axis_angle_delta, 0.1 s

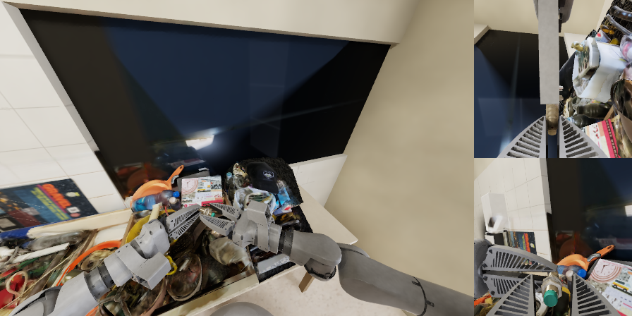R 361 122 316, 43 90 -7, 89 -44 -9, 47. L 373 167 311, 79 -60 -9, -12 0 -99, 13. Base. Camera 51 24 711, 86 0 -50, 0 -100 0

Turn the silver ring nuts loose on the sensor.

right position: 0.0 0.0 0.0; rotation: 0.42 0.90 -0.08 22.9; gripper: 4.9
left position: 0.0 0.0 0.0; gripper: 0.0
base: 0.0 0.0 0.0
